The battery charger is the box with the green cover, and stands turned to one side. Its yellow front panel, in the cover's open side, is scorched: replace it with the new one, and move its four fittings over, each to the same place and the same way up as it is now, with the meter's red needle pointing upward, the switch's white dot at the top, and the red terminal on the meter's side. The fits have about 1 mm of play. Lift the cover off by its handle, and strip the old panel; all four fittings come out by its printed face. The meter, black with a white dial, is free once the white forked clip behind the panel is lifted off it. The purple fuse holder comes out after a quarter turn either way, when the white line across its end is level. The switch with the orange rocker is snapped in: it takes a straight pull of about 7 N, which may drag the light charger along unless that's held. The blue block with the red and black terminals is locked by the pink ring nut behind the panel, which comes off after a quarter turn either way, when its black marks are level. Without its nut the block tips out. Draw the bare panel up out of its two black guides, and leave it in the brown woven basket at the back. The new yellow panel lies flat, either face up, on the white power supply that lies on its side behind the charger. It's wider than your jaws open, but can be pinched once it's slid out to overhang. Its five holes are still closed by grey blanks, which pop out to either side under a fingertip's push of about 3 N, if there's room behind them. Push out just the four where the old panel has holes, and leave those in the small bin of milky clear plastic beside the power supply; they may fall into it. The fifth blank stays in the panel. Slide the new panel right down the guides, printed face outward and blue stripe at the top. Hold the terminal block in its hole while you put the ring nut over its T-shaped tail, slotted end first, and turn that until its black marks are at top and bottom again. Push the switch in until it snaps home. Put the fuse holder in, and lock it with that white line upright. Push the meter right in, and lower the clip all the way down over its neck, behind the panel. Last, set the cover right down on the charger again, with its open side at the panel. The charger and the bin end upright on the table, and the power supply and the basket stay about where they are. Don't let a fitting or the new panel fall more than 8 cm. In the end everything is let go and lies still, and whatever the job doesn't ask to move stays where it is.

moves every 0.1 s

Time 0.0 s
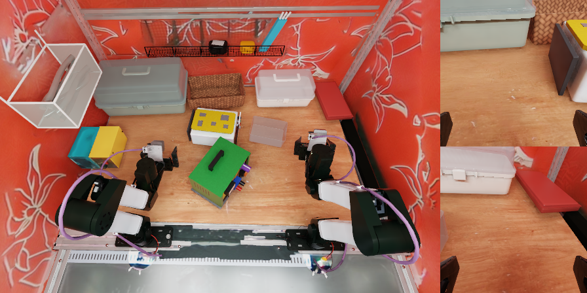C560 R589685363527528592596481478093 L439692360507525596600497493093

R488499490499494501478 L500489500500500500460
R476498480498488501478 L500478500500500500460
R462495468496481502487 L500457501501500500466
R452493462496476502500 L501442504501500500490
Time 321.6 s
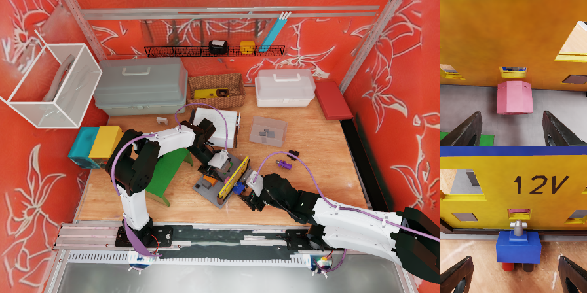C560 R518695315433561543556503583069 L503698330564565459447499415047

R496489508504503503500 L502498500
R496489508504503503500 L502498501
R496489508504503503500 L502497500
R496489508504503503500 L502497501
R496489508504503503500 L502497501
R496490507504502503500 L502497500
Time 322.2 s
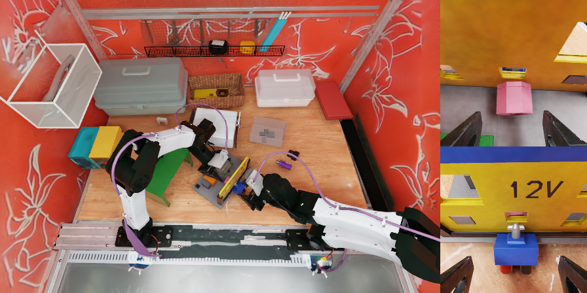C560 R518695316434560545557502582069 L503698330564565459447499415047

R497491505503501503500 L502497501
R497493503 L502497501
R498495502 L502497501
R498496502 L502497501
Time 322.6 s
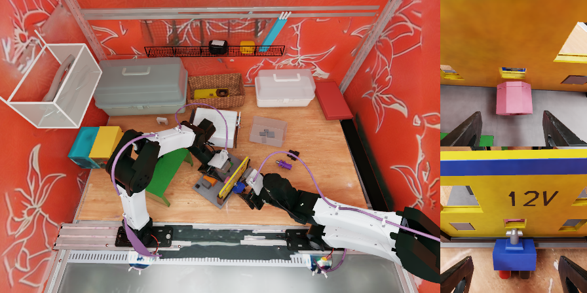C560 R517694317433558546558501582069 L503698330564565459447499415047

R499496502 L502497501
R499497501 L502498501
R499497501 L502498501
R499497501 L501499501
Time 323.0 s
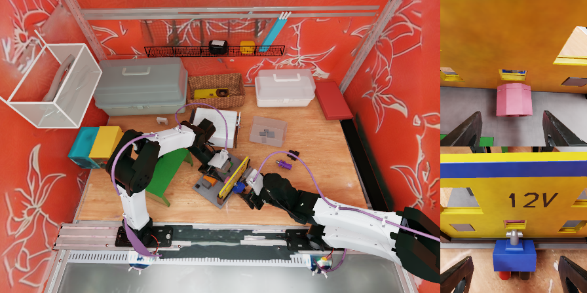C560 R517693317433558546558501582069 L503698330564564459447498415047

R499497501 L501499501
R498499502502500502500 L505501501495500503500
R497501503504501503500 L508502500489499506500
R496504503505500504500 L509507499485498511500
R498509502505500503500 L505511494483498514500
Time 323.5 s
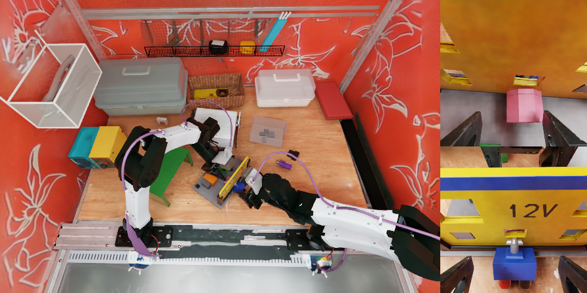C560 R516693318431554548558501581069 L506699331561564454448489415047

R499512501505500503500 L501511491482497515500
R499510502505500503500 L500511490482497516500
R498509502505500503500 L498507492487498512500
R497508502504500503500 L497504494492499508500
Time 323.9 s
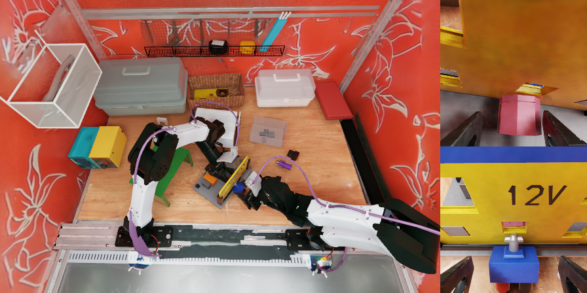C560 R515697318431552550558500581069 L507702329555563445452469418046

R497508502504499503500 L495502496497500504500
R497509502503499502500 L495502497
R497509502503499502500 L495502498
R497509502 L496502498
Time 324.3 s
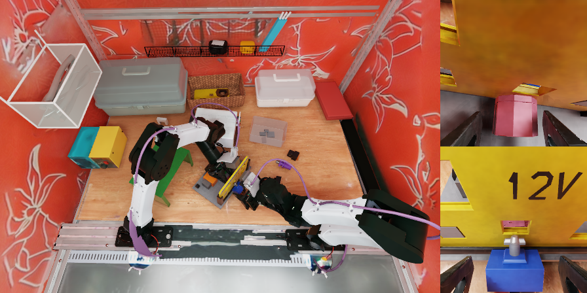C560 R514700319430550551558500581069 L506703328554562444453467418046

R498510502 L496502498
R499510501 L496502498
R499506500 L496502498
R500502499 L496502498
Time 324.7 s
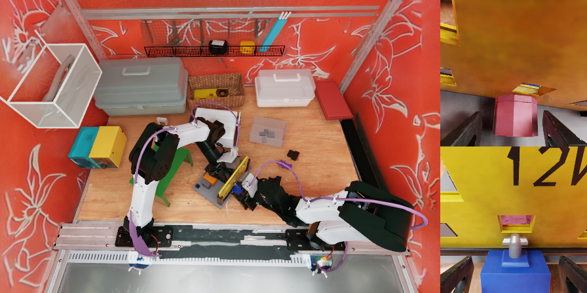C560 R513703320430550551558500581069 L506703328554562444453467418046

R502500499501499500500 L496502498
R504502498 L496502498
R504503497 L496502498
R504503497 L496502498
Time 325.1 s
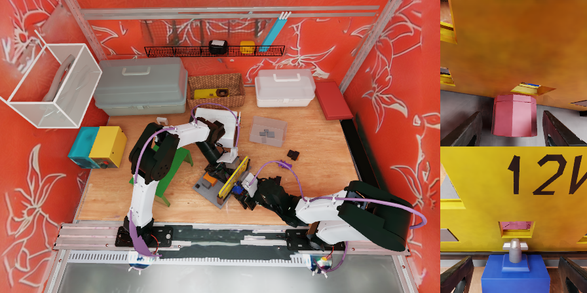C560 R512703320429548551558500581069 L506703328554562443453466418046

R504503497 L497501499
R504503497 L498500500
R504503496
R504503497
R504503497
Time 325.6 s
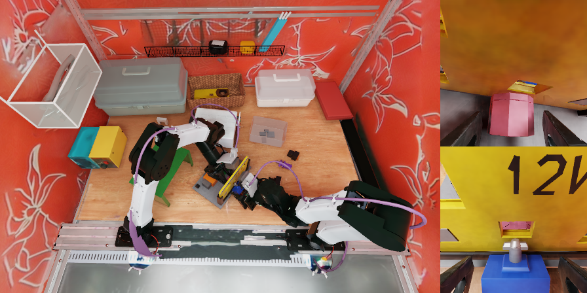C560 R512703320429548551558500581069 L506703327553563443453466419046

R504503497
R504503497
R504503497
R504503497
R504503497
R504504497
